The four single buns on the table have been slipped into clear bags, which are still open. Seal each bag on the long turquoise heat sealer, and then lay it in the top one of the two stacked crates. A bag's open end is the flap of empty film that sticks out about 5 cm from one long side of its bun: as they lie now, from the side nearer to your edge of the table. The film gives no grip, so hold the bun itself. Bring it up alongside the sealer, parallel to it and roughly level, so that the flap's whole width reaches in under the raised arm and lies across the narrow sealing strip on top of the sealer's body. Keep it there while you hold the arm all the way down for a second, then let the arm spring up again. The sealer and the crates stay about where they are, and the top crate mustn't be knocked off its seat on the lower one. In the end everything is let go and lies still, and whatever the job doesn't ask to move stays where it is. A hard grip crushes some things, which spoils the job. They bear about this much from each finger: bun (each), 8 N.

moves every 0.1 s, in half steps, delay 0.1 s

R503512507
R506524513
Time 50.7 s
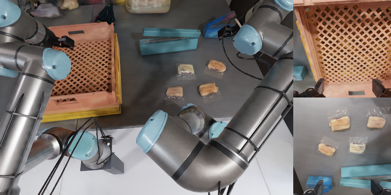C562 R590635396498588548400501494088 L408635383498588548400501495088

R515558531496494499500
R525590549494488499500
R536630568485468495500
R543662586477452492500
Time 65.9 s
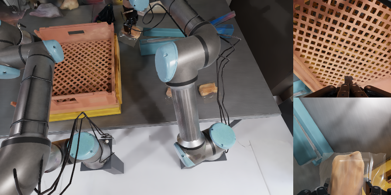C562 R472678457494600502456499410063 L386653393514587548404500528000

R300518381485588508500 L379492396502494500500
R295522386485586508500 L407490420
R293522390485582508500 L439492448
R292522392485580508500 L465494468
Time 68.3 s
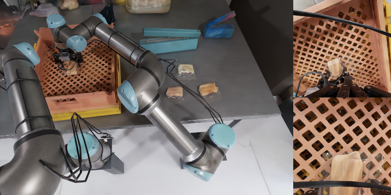C562 R384701410483598496404483480087 L366652376512586549403500525000

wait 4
R504488501
R508476501
R526446502
R544416505
R587400512
R627396516500498500500
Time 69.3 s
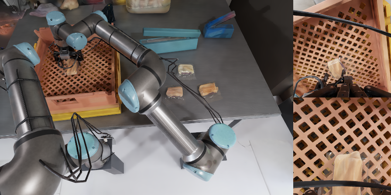C562 R387694411483598496404483480087 L366652376512586549403500525000

R669416521500490500500
R696436525500484500500
R717456527500474500500
R727470526500468500500
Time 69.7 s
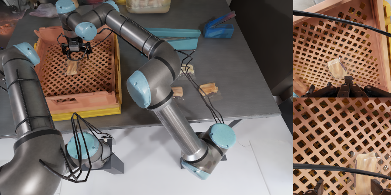C562 R408684414483599496405483476087 L366652376512586549403500525000

R731478527500458500500
R733482527500452500500
R733484527500444500500
R733486527500438500500
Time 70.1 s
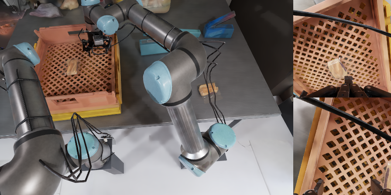C562 R435681417485599493410483459087 L366652376512586549403500525000

R733494527500434500500
R733504525500430500500
R731522525500428500500
R731538525500426500500
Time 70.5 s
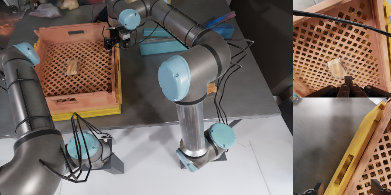C562 R463681421487599489425483436087 L366652376512586549403500525000

R725558526500424500500
R721574525498424500500
R717588527500426500500
R713596526500428500500
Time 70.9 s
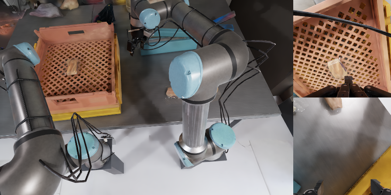C562 R487686424490599486445483418087 L366652376512586549403500525000

R711602524500432500500
R711604524500434500500
R711606524500440500500
R711606524500444500500
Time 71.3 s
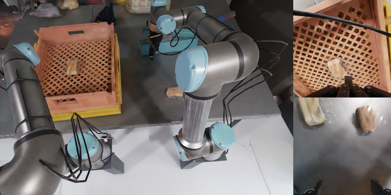C562 R515700428495599484474483405087 L366652376512586549403500525000

R709606525500452500500
R707604525498460500500
R691596522498470500500
R673590520498478500500
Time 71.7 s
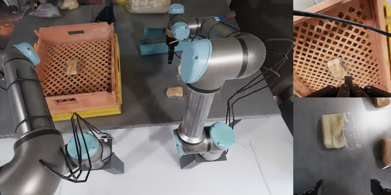C562 R540712431499599483493483402087 L366652376512586549403500525000

R636572514498486500500
R604556511500492500500
R568538507
R540524502
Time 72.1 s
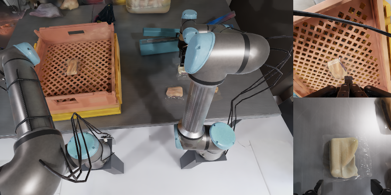C562 R555720433499599483498483401087 L366652376512586549403500525000

R522514502
R510508500
R506506501
R504504501
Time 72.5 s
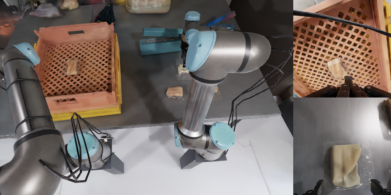C562 R558721433499599483499483401087 L366652376512586549403500525000

R502504500
hold
hold
hold
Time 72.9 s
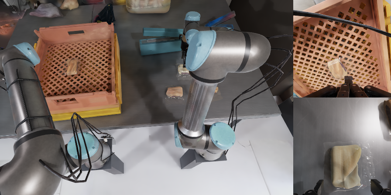C562 R558722433500599483499483401087 L366652376512586549403500525000

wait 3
R506508499
R513518496
R526540492500498500500
R536560488
R534568487
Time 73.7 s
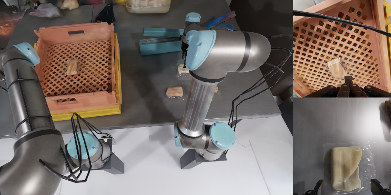C562 R560725433500599483499483401087 L366652376512586549403500525000

R529570486
R518564487
R512556490
R506538491500498500489
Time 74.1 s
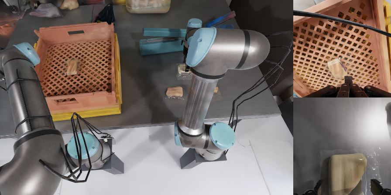C562 R563732431500599483499483401087 L366652376512586549403500525000

R503522494500498500489
R503510496500500500482
R502502498500500500482
R502498498500500500488
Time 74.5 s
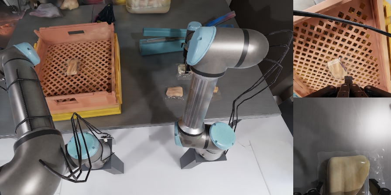C562 R563735431500599483500483401079 L366652376512586549403500525000

R500498498500500500493
hold
hold
hold
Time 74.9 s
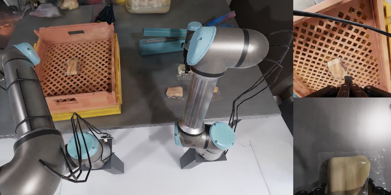C562 R563735431500599483500483401070 L366652376512586549403500525000

R500486498 L509500509
R500472498 L520500517
R499434504 L546500540
R496398510 L571502560
R486356534504498499500 L607504588500504500500
R477326557508496499500 L634504611500508500500
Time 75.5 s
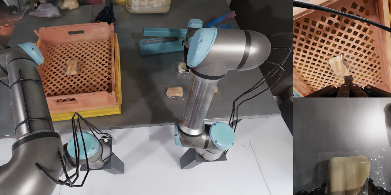C562 R563727431500599483500483401070 L372652381512586549403500525000

R464314587512496500500 L658506629500514500500
R452308612516494501500 L670506639500516500500
R442316636518494501500 L677508644500522500500
R435326654520492501500 L681506646500524500500
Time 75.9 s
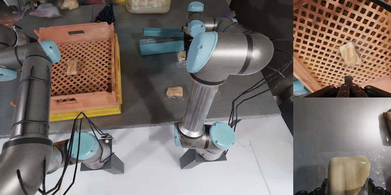C562 R559705442500599488502488401070 L391653397515587548405500530000

R429354675522492502500 L683504649500528500500
R425378691522490502500 L685504649500530500500
R422414706522490502500 L686504651500532500500
R421442716522490502500 L686506651500534500500
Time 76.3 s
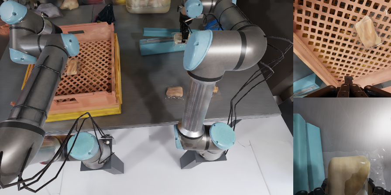C562 R551688463500600497506497400070 L412653415520587546409500541000

R420466724520492501500 L686506651500536500500
R419480728520492501500 L687506649500536500500
R420496724516494503500 L685506649500536500500
R422508718512496502500 L687506649500538500500
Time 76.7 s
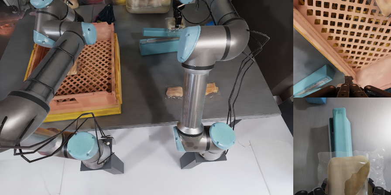C562 R542683490500600506510506401070 L434654433527587542416500554000

R438550674504498501500 L685506649500536500500
R451586632496498499500 L685506649500536500500
R469622582486500498500 L685514647500534500500
R481646545478500498500 L685522645500532500500
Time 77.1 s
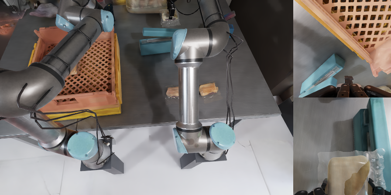C562 R534689511500600507511507401070 L456654451533587538425500566000

R492646515478500498500 L684544639500530500500
R497638495480500499500 L684564631500528500500
R502612472474500498500 L678594618500524500500
R503588454466500497500 L670616604500520500500
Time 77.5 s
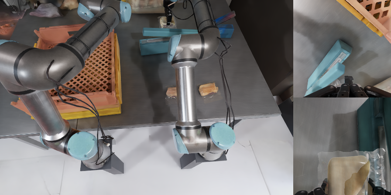C562 R533705513500600498511498401070 L477660468537587534433500574000

R505566444464500496500 L649626583500516500500
R507544444466500497500 L627630565500512500500
R505528456476500496500 L596610546500508500500
R502518472486500498500 L570588531
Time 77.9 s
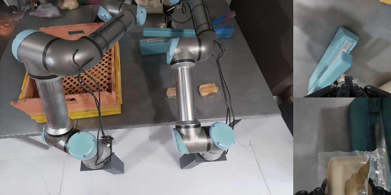C562 R534712507502599485511485402070 L493672477539587531438500578000

R503510484492500499500 L545560519
R501506492 L527536510
R501506496 L515520505
R500504498 L508510503
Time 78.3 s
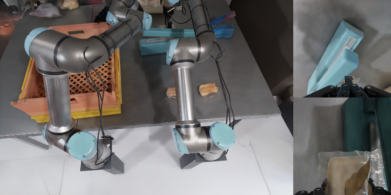C562 R534714504502598481511480402070 L499681480539587531439500579000

L506506501
L504504501
hold
hold
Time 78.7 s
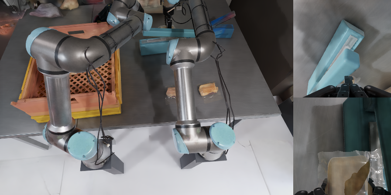C562 R534714504502598480511480403070 L500682480539587531439500579000

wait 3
L498510500
L498522500
L496550499
L492580499
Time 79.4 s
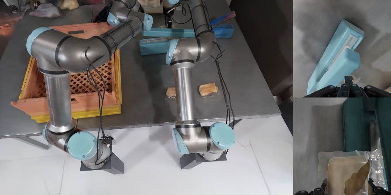C562 R534714504502598480510480403070 L500683480540586531439500579000

L492598499
L490610498
L490598496
L492582497
